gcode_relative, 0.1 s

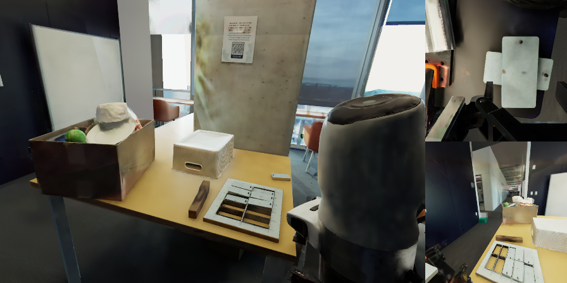R 256 268 199, -20 -4 -98, -17 99 0, 74. Camera 352 525 559, 46 -83 -32, -86 -50 5

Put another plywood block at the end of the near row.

G91 G1 X-0.9 Y0.1 Z-7.2 A0.0 B0.0 C0.0 S74.1
